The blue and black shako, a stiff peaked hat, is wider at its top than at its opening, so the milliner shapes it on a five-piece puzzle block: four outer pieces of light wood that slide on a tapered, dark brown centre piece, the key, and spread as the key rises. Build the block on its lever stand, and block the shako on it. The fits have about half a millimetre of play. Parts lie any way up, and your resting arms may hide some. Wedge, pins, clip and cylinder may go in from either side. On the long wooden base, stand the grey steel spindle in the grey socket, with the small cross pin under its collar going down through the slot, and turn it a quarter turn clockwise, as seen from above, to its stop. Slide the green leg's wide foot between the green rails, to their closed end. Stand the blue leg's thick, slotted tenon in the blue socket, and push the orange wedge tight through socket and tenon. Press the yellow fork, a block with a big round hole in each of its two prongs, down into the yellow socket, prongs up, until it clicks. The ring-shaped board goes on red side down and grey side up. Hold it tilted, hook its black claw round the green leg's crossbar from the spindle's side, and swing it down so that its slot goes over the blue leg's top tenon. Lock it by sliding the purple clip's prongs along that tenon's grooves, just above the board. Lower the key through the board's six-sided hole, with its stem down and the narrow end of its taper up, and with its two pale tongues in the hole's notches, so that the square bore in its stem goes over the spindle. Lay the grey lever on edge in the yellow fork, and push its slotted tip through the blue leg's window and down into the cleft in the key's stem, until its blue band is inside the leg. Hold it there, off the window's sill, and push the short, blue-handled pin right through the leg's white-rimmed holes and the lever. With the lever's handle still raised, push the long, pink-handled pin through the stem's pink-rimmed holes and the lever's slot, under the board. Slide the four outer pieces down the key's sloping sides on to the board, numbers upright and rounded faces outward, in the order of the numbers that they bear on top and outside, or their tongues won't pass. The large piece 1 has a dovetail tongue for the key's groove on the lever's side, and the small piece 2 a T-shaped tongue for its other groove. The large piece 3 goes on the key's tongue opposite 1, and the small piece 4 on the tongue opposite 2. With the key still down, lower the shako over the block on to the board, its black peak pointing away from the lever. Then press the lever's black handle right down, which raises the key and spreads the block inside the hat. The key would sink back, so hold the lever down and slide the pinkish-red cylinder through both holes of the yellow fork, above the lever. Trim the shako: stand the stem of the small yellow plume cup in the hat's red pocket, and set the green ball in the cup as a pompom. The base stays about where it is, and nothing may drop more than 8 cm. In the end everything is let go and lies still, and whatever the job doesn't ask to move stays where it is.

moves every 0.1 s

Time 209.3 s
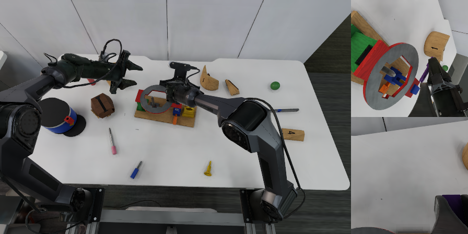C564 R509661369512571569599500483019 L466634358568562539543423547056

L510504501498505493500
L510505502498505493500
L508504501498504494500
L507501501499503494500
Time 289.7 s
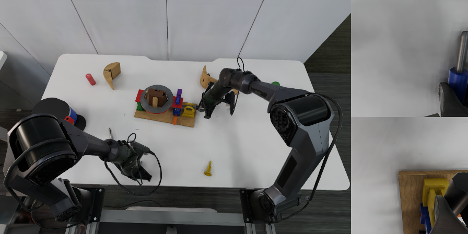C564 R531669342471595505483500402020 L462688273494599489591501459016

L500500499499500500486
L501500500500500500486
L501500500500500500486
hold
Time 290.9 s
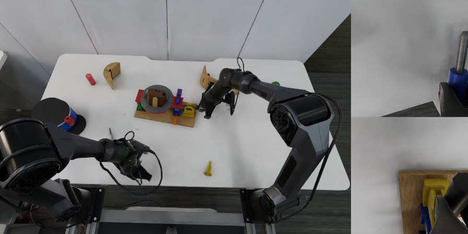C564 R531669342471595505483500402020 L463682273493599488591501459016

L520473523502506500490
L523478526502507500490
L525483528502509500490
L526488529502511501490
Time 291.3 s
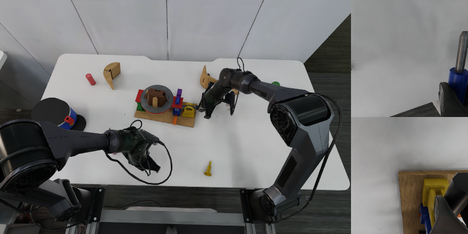C564 R531669342471595505483500402020 L472676281493599490588501452016

L527491530502512502490
L528494530503514503490
L529496530503515503490
L528498528503515503490
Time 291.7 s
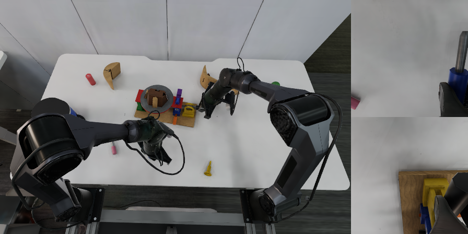C564 R531669342471595505483500402020 L482675291490599494580504440016

L528502527503516504490
L527506524503516504490
L519505517503513503490
L512509510502510502490
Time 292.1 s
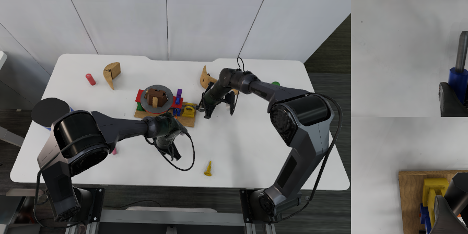C564 R531669342471595505483500402020 L491679297486599498570508429016

L507512506502508502490
L506513505502507502490
L506507505502505500490
L505505505502503499490
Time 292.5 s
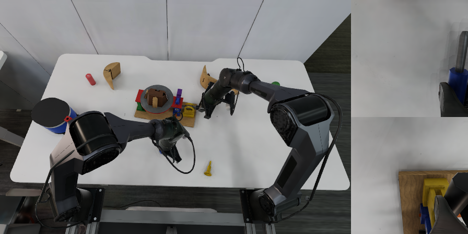C564 R531669342471595505483500402020 L491683297482598498565511425016

L504505505
L502505505
L502505505
L501504504
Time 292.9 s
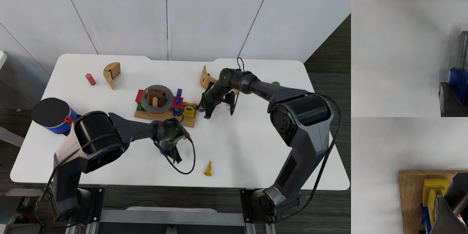C564 R531669342471595505483500402020 L492686297483598499564510424016

L501505504
L501505505
L500502504
L500500504
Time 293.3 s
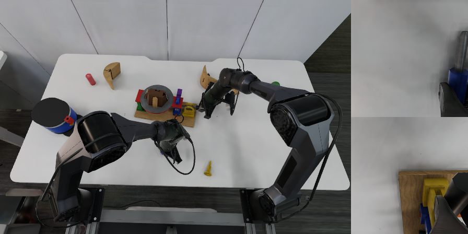C564 R531669342471595505483500402020 L492688297483598499564510424016

L500500505
L500500505
L500500505
L500500504
L500500504
L500500503
hold
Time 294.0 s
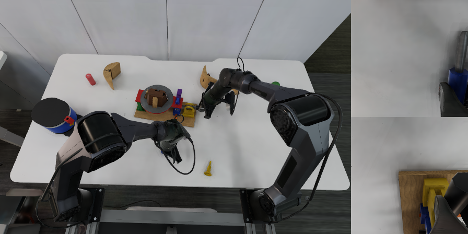C564 R531669342471595505483500402020 L492688298483599500563511423016

hold
hold
hold
L499500500500499500521
L499500500500499500521
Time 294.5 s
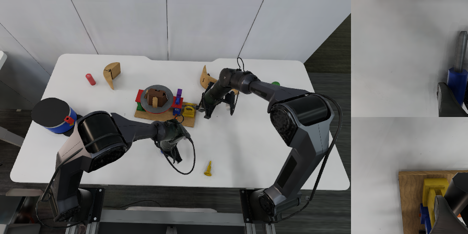C564 R531669342471595505483500402020 L492688299484599500564511424026

L499500500500499500517
hold
L500500498
L501500498
L501500498
L500500498
L500500498
L501500498
hold
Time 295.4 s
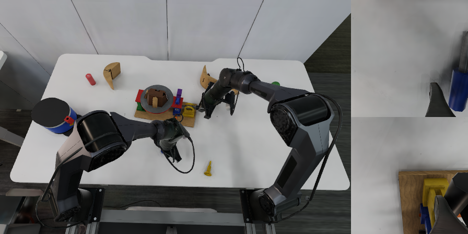C564 R531669342471595505483500402020 L492688299483599500564511424036

hold
L503487499
L505475499
L506466499
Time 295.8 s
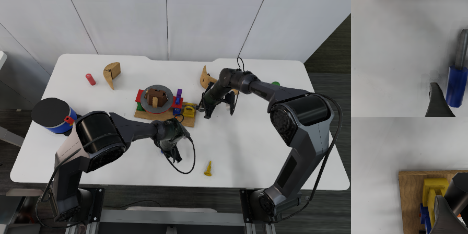C564 R531669342471595505483500402020 L492685298483599500564511424036

L507460500
L508465494502502495500
L508471488503503491500
L508481481504505485500
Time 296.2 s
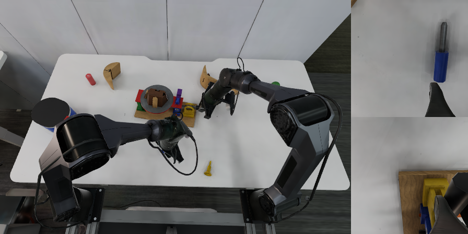C564 R531669342471595505483500402020 L494676296488599503563510423036

L508489477505505479500
L506492477507505476500
L505493478507505474500
L502492483509504474500
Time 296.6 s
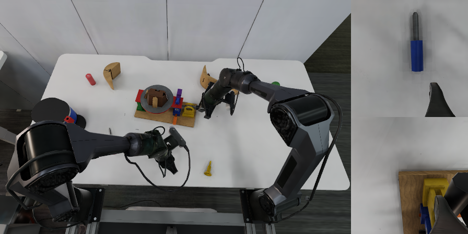C564 R531669342471595505483500402020 L493676287512599509561499421036

L499490487510503474500
L495488494512501475500
L492487499513500477500
L488486507515498480500
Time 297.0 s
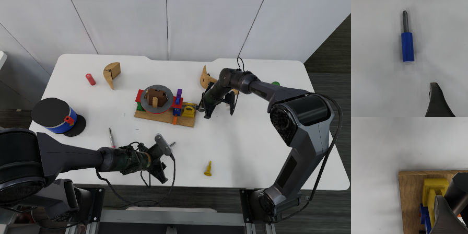C564 R531669342471595505483500402020 L489675282536591519559493420036

L487486513515497483500
L491488515513497489500
L494490516510497492500
L496492516509498495500
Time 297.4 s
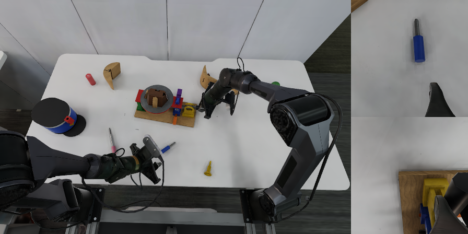C564 R531669342471595505483500402020 L485673285545584530561495421036

L495494516508498496500
L496495514508498497500
L498497513506498498500
L499500513504498499500
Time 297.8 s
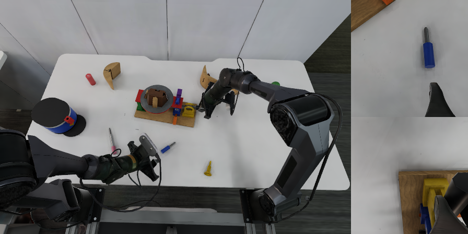C564 R531669342471595505483500402020 L484672288548580536563498422036

L500502512503499500500
L501502511
L502500508
L503498506
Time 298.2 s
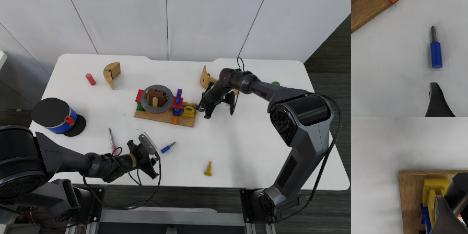C564 R531669342471595505483500402020 L483674290546580537564499423036

L504497506
L503497506
L503497505
L503497504
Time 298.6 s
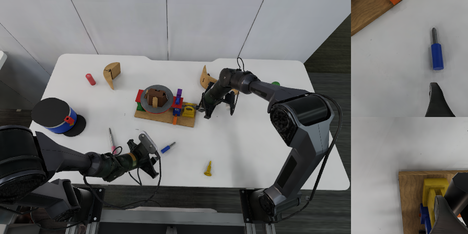C564 R531669342471595505483500402020 L484673291547580538564499423036

L503498503
L502499502
hold
hold
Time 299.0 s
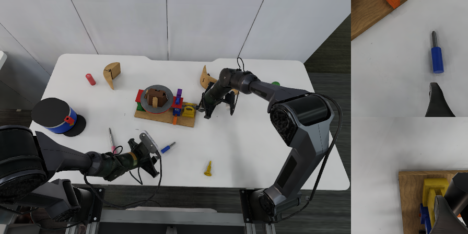C564 R531669342471595505483500402020 L484673291547579538564500423036

hold
L504507503
L508514507
L511519510
L512519511
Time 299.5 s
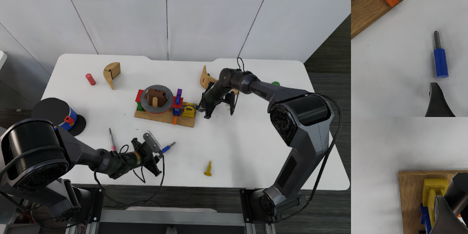C564 R531669342471595505483500402020 L486678293546580538563501422036

L509513507
L508511506
L508511506
L508511506
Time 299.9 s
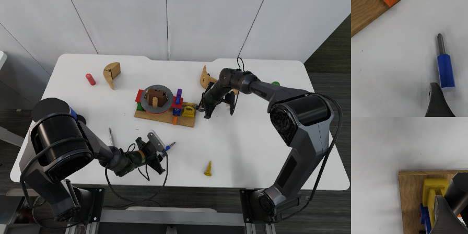C564 R531669342471595505483500402020 L489682296547580538562501422036

L506509505
L505508504
L504507503
L503505502
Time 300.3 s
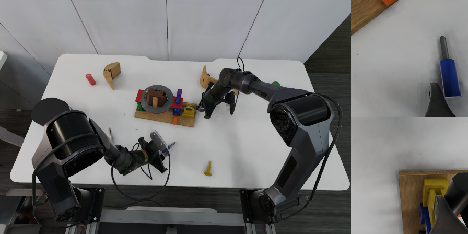C564 R531669342471595505483500402020 L491685297547580538562501422036

L503504503
L504505503
L504504503
L502503502
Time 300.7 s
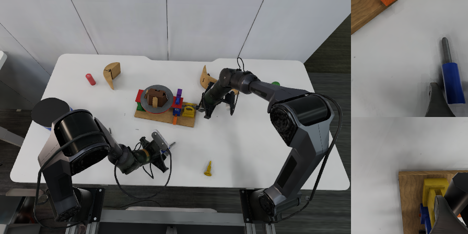C564 R531669342471595505483500402020 L492687298547580538562501422036

hold
L500500500499499499465
L500500500499499499465
L500500500500499500479
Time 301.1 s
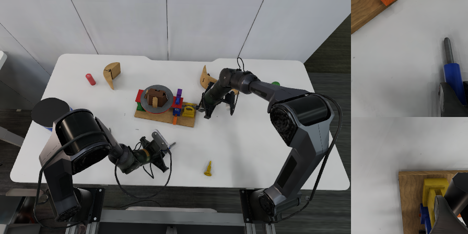C564 R531669342471595505483500402020 L492687298547580538562500422016

L500499500500499500486
L500500500500499500486
L500500500500499500486
hold
hold
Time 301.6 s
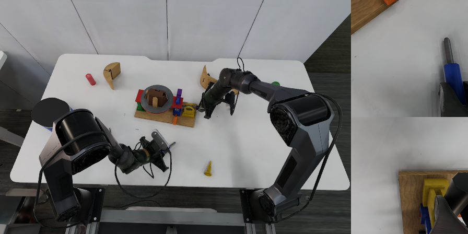C564 R531669342471595505483500402020 L492687298547580539563500423016

hold
hold
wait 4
L500494500
L500488500
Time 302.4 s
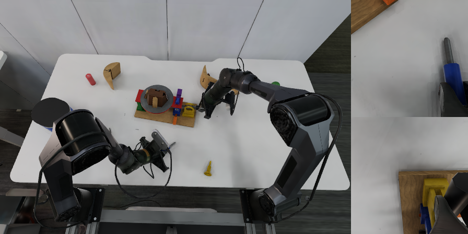C564 R531669342471595505483500402020 L492686298547580539564500423016

L500478500
L500470500500499499490
L501472503500492497490
L502477506500486495490
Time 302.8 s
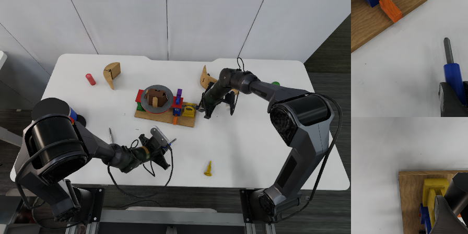C564 R531669342471595505483500402020 L493678299547578541568498427016

L503483510499481494490
L505485514499479493490
L508487517500479494490
L510489518500479495490
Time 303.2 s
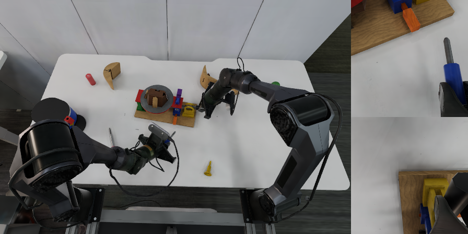C564 R531669342471595505483500402020 L495674304541575552583493445016

L513493523501479496490
L514499527500479497490
L511503530501481499490
L508503529502484500490
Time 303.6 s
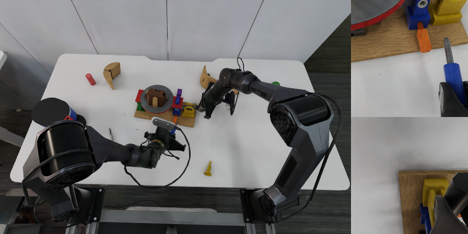C564 R531669342471595505483500402020 L500673313531573561593489466016

L505503525502488500490
L502502522502491500490
L500502520501492501490
L499502517501494501490
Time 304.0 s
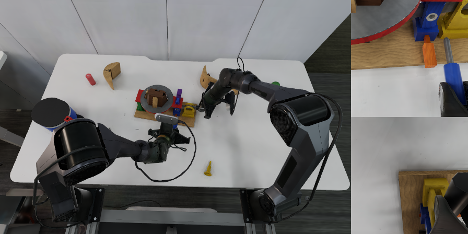C564 R531669342471595505483500402020 L503674319525572565596489476016

L498502515501495501490
L497501511501496501490
L498500511502497501490
L498499511502497501490
